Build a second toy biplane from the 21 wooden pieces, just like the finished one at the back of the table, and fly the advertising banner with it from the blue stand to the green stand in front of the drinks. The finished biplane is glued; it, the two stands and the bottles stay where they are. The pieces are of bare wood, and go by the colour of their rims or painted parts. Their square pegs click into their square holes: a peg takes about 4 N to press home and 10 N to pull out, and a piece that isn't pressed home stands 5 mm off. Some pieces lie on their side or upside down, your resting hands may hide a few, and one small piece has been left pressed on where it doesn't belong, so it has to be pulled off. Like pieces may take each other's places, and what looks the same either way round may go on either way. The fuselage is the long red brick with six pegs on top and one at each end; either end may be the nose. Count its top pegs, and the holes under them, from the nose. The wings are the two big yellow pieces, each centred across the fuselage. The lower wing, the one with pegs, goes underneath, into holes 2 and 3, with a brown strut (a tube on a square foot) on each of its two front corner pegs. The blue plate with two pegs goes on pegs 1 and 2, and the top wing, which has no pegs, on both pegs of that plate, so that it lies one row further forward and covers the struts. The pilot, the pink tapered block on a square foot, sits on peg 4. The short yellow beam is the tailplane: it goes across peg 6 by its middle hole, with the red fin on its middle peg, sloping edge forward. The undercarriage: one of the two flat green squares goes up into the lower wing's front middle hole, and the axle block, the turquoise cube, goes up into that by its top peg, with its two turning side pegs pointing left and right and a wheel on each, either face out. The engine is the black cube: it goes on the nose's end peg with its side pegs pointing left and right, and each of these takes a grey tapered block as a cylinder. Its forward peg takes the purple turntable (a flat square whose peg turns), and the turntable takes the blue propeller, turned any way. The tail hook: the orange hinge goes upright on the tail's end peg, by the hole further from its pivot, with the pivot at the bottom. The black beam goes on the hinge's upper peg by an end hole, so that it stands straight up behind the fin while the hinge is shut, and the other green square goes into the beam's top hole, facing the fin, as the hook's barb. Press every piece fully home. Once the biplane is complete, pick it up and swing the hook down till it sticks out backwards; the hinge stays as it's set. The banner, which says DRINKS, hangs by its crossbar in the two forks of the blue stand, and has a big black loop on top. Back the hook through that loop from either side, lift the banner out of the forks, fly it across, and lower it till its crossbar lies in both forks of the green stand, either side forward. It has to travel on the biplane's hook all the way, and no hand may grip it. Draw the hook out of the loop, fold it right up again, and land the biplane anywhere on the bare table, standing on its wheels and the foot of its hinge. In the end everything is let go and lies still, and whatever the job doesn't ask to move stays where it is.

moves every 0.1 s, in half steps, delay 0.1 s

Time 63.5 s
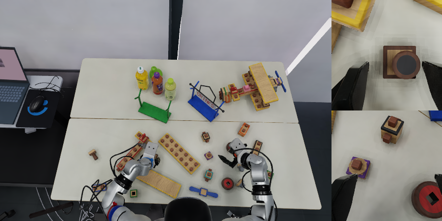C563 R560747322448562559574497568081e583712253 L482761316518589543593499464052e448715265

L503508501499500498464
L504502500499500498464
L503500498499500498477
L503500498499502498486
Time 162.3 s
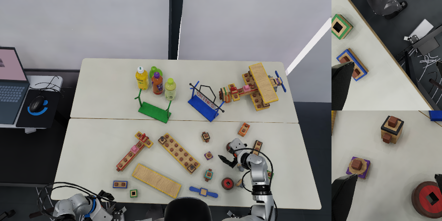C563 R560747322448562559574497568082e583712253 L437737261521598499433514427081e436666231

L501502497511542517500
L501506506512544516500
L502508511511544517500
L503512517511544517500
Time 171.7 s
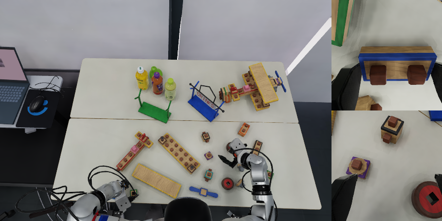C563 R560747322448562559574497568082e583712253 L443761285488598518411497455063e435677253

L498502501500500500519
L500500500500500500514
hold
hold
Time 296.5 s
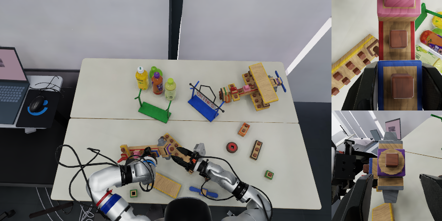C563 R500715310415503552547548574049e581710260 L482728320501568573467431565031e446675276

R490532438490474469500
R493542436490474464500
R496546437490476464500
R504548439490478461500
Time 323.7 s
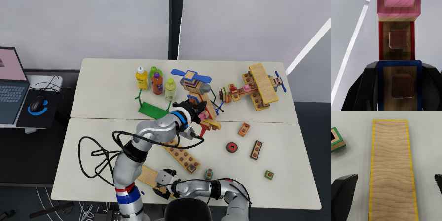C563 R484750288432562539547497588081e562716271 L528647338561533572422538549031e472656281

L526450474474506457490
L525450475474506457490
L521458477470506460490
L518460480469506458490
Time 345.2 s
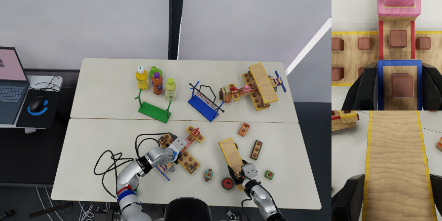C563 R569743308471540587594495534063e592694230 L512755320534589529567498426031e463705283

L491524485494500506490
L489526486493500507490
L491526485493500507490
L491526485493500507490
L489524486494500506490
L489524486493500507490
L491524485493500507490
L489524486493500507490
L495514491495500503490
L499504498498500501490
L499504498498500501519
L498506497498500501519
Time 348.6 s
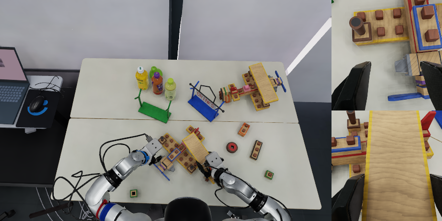C563 R531736312455550574583493555063e589702250 L489741317547580537560501420049e439696267

R419508498487486494490 L446506508495492508500
R427512500487488494490 L443508507491486508500
R437516501487488494490 L445508506489484509500
R445514503490490495490 L449508505487484510500
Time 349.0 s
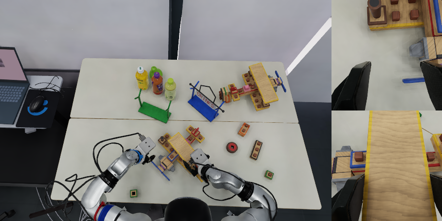C563 R517735313451555568578494562063e582707262 L480742317542583536563501423049e438694265

R454512502492492495490 L457506503491486508500
R467508499495494496490 L467504504493488504500
R476510503495494496490 L472502503495492503500
R479512504496494498490 L473502502497494502500
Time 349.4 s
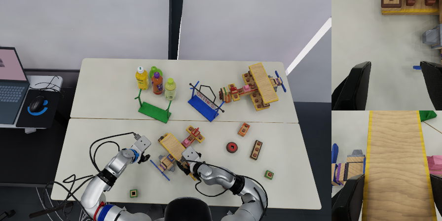C563 R510737313450558564576495565063e576708268 L475743318537587533568499427049e438692265

R479512504497492499490 L473500502
R478510502499492498490 L474498504
R480506505502494499490 L476500503
R480508505 L476500503499496503500
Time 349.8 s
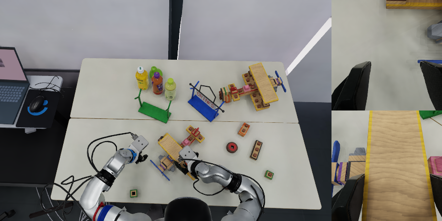C563 R508740313449561561574496567063e574709270 L472743317536587533569499427049e437692265

R481508507502494499490 L476502503
R483502506 L480500503
R488496503 L484498505
R491494501 L488498503
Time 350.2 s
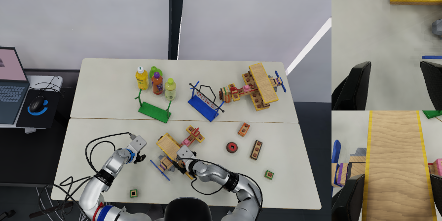C563 R506742314448562559573496568063e573709270 L470744317536588532569499428049e437691264

R491494501 L488498503
R491494501 L490498504
R491494501 L490498504
R492494503 L492498503
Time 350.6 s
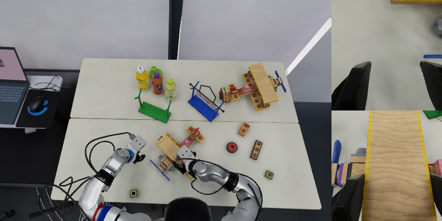C563 R506742314448561559573496568063e573709271 L470744318535588533569499428049e437691264

R494496501 L496498500
hold
hold
hold
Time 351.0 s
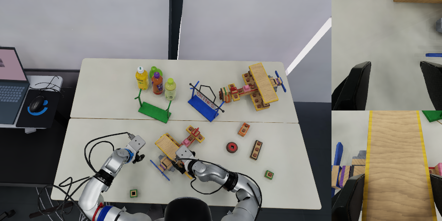C563 R505741314447561559572496569063e572709271 L469744318535588533570499428049e437691264

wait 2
R495500508
R490502514499502498490
R490504511
R492506510
R496508509
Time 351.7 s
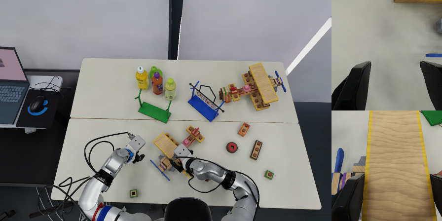C563 R503741316447561559572496569063e570709273 L469744318535588533570500428049e437691264

R491504512
R496504509
R496504505
R501506502
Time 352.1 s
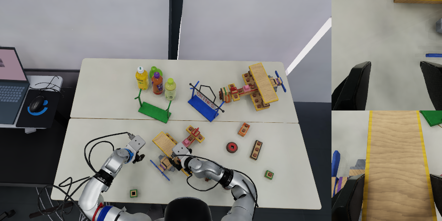C563 R502742318448561560573495568063e568709274 L469744318535588533570500428049e437691264

R500504500
R500504500
R502506499
R502506499
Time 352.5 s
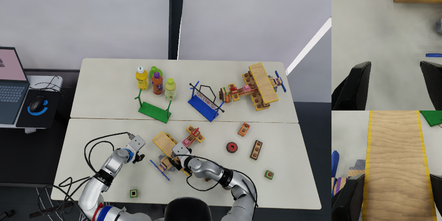C563 R502742318448561560573495568063e568709274 L469744318535588533570500428049e437691264

R502506499
R502504499
hold
hold
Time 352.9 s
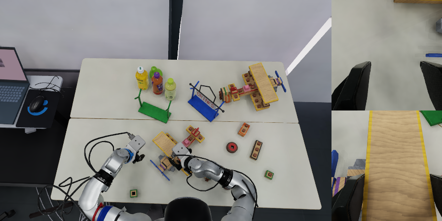C563 R502743318448561560573495568063e568709274 L469744318535588533570500428049e437691264

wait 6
R500502500
hold
R500502500
R500502500
R500504500
R500504500
R500504500
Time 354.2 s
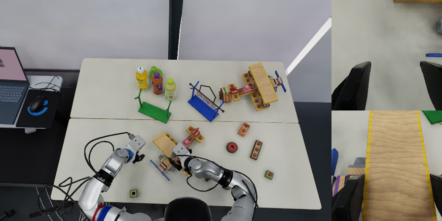C563 R502744318448561560573495568063e568710273 L469744318535588533570500428049e437691264

R500504500
R500504500
R500506500
R500504500
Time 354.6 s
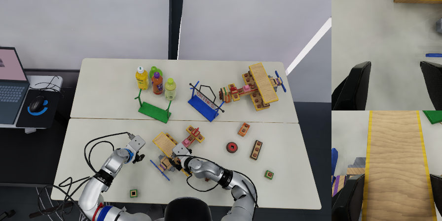C563 R502744318448561559573496568063e568710273 L469744318535588533570500428049e437691264

hold
hold
hold
R501506497
R502512496499500498490
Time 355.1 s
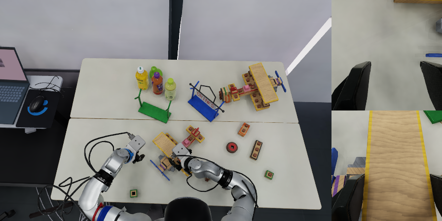C563 R502744318448561559573496568063e568710273 L469744318535588533570500428049e437691264

R502514496
R505516497497500495490
R507520496494500494490
R509526492494500494490
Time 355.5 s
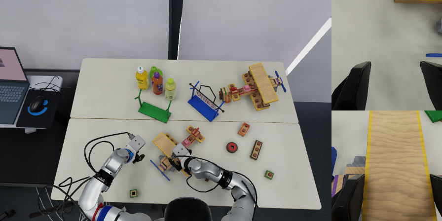C563 R502745318448561560573495568063e568710273 L469744318535588533570500428049e437691264

R508526490494500494490
R510530489493500493490
R513534487490500492490
R512536485489498490490
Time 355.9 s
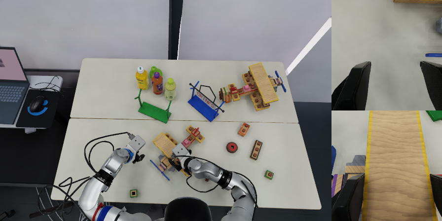C563 R502746318448561559573496568063e568711273 L469744318535588533570500428049e437691264

R513532487492498491490
R513534487492500491490
R512530488493500493490
R512530488492500491490
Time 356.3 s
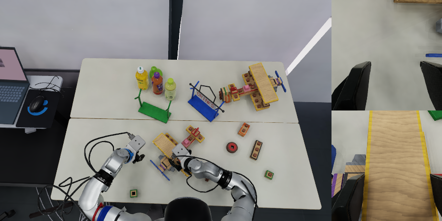C563 R502747318447561559573496569063e568711273 L469744318535588533570500428049e437691264

R512530485492500491490
R513530487492500491490
R510530486492500491490
R510530486492500491490
R510530486492500491490
R513530487492500491490
R507518493495500496490
R502504499499500498490
R501506497499500498519
R502508496498500497519
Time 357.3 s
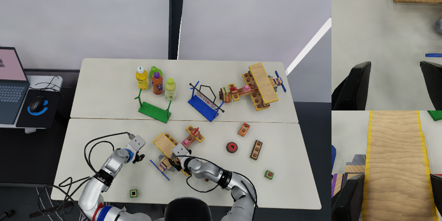C563 R502747318447561559573496569063e568711273 L469744318535588533570500428049e437691264

R501506497497500499514
hold
hold
hold
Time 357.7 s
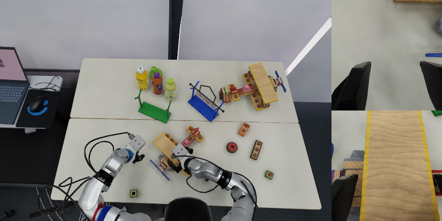C563 R502748317449563559573496568081e568711272 L469744318535588533570500428049e437691264

hold
R504492495
R508482490
R517470485
R524464483
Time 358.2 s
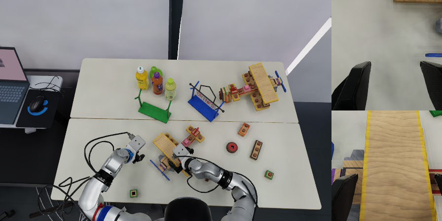C563 R503747317449563559573495568081e570710272 L469744318535588533570500428049e437691264

R547466481501508502500
R563468480501518502500
R550478486501516502500
R549480488505520504473
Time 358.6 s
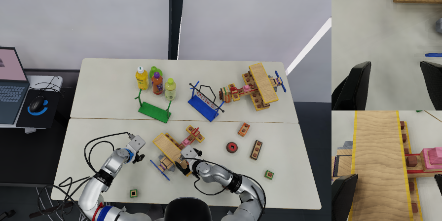C563 R512742315453563563577494563081e576708268 L469744318535588533570500428049e437691264

R565488491505524504473
R573490493506528501484
R571486496507528503500
R572490495507528503500
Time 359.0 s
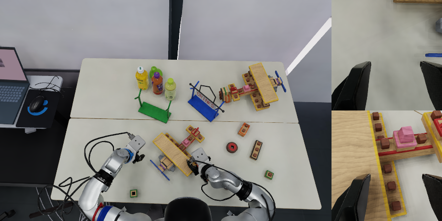C563 R523741313462561569585493553055e582708261 L469744318535588533570500428049e437691264

R580494496507528503500
R577492499509528504500
R581494502509528504500
R579494503511528503500
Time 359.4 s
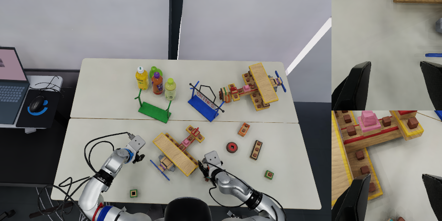C563 R538741312475560576593494535055e588705250 L469744318535588533570500428049e437691264

R582496503510528501500
R582496503510530501500
R585498504509530499500
R586502506510530501500
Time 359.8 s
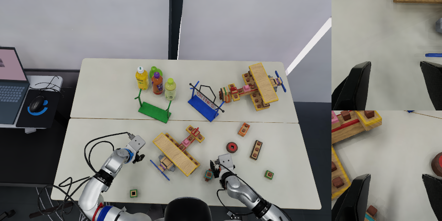C563 R552742312489557581598494518055e591701241 L469744318535588533570500428049e437691264

R589504504509530499500
R585504504509530499500
R585504504508530497500
R588506505508532497500
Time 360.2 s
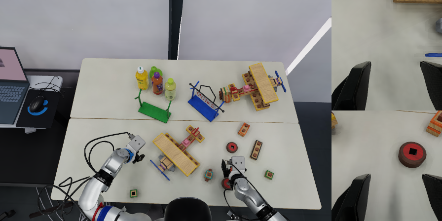C563 R567744313503555584600495500055e591700235 L469744318535588533570500428049e437691264

R581510502506528499500e494512478
R581512502506530499500e490518480
R584514500508532497500
R573512500505528497500
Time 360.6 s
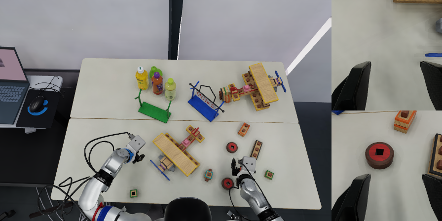C563 R580746314518552584598496481055e590702232 L469744318535588533570500428049e437691264

R566514499505528497500
R559514501503526498500
R555514501503524498500
R546512498502520496500
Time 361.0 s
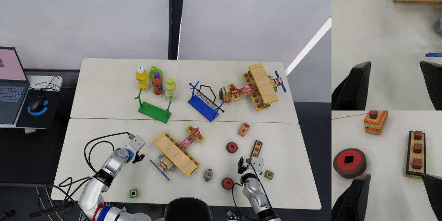C563 R590749315530549582594498466055e589705232 L469744318535588533570500428049e437691264

R535512500501516494500
R527512502500514496500
R523514502498510497500
R521514499499510498500
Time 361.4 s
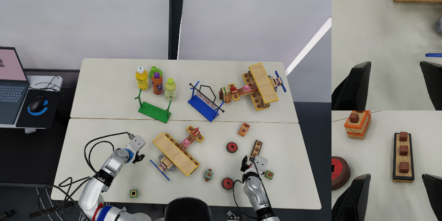C563 R596750316538548579590498457055e587708233 L469744318535588533570500428049e437691264

R520514497499510498500
R519512500501510497500
R519512500500508496500
R515508498500504496500
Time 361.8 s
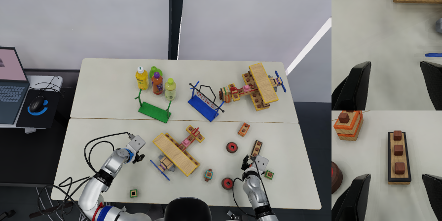C563 R598752317542548577588499453055e586710235 L469744318535588533570500428049e437691264

R510504496
R507502496
R504502495
R504500495
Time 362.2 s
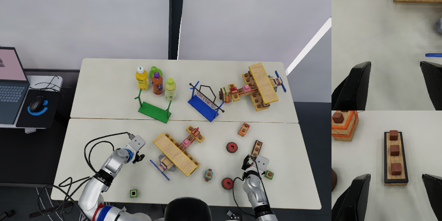C563 R599753317544547576587498451055e586710235 L469744318535588533570500428049e437691264

R504500495
R502500496
hold
hold
